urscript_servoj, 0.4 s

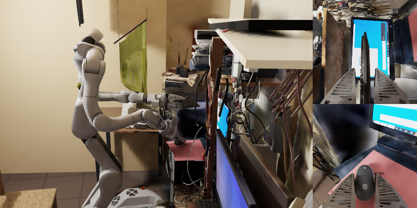R joints -79 -19 -18 -111 1 -45 22, 512 -40 42, 58 46 -67, 62 -78 0, 58. L joints 99 2 8 -119 90 -11 -4, 543 68 264, 95 -32 -6, -7 -1 -100, 54. Camera 116 -1756 938, 13 93 -34, 99 -14 0
servoj([-1.3799, -0.3343, -0.3163, -1.9301, 0.0094, -0.7937, 0.3803]) # right
rq_move(131) # right
servoj([1.7324, 0.0378, 0.1389, -2.0804, 1.5755, -0.1857, -0.0645]) # left
rq_move(139) # left

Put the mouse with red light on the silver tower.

servoj([-1.3695, -0.3488, -0.2899, -2.1125, 0.0187, -0.9807, 0.4061]) # right
rq_move(141) # right
rq_move(135) # left
